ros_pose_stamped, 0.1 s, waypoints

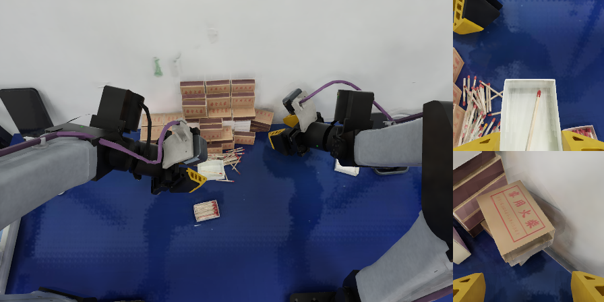R 387 -156 32, 56 61 -56, 71 -70 -5, 52. L 256 30 96, 4 -82 -58, -100 -6 1, 31. Camera 30 -2 604, 46 -4 -89, -4 -100 2
right_pose: {position: {x: 0.3873, y: -0.1562, z: 0.0325}, orientation: {x: -0.820, y: -0.328, z: -0.423, w: 0.202}}
right_gripper: {position: 0.0518}
left_pose: {position: {x: 0.2561, y: 0.0298, z: 0.0957}, orientation: {x: 0.649, y: -0.606, z: 0.331, w: 0.320}}
left_gripper: {position: 0.0310}

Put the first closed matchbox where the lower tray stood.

right_pose: {position: {x: 0.3967, y: -0.1549, z: 0.0418}, orientation: {x: -0.808, y: -0.324, z: -0.454, w: 0.190}}
right_gripper: {position: 0.0527}
left_pose: {position: {x: 0.2565, y: 0.0294, z: 0.0954}, orientation: {x: 0.648, y: -0.609, z: 0.327, w: 0.320}}
left_gripper: {position: 0.0240}
